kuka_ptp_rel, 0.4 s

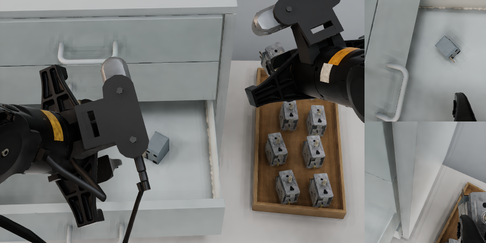R joints 17 102 -72 -4 15 -6, 472 -139 252, 72 26 -65, 42 -90 11, 25. L joints -39 93 -67 -2 34 48, 350 72 250, 49 -34 -80, -87 -27 -42, 32. Camera -1 -3 765, 60 -1 -80, -1 -100 1

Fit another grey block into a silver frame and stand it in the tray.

R: PTP_REL {A1 -1.89, A2 8.55, A3 -10.30, A4 -4.68, A5 4.93, A6 9.07}
R: GRIP(0.0)
L: PTP_REL {A1 -0.88, A2 2.50, A3 -0.84, A4 1.45, A5 -0.68, A6 -9.99}
L: GRIP(33.4)
